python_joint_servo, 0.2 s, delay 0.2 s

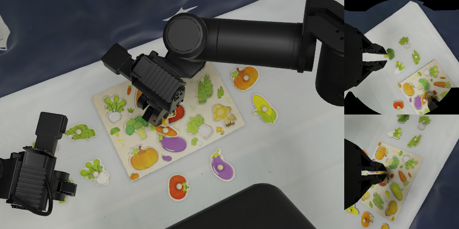R joints -66 -23 85 -80 -138 59 -65, 369 -30 41, -6 4 -100, 49 -87 -7, 12. L joints -76 62 -98 -117 131 58 57, 288 226 74, 0 0 -100, -50 -86 0, 25. Camera 141 32 1088, 20 -8 -98, -36 -93 0
right.servo_j([-1.149, -0.399, 1.484, -1.392, -2.412, 1.035, -1.139])
right.gripper.move(0.012)
left.servo_j([-1.324, 1.077, -1.715, -2.034, 2.291, 1.010, 0.999])
left.gripper.move(0.025)

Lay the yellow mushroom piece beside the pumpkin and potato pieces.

right.servo_j([-1.192, -0.615, 1.431, -1.450, -2.342, 1.194, -1.035])
right.gripper.move(0.000)
left.gripper.move(0.026)
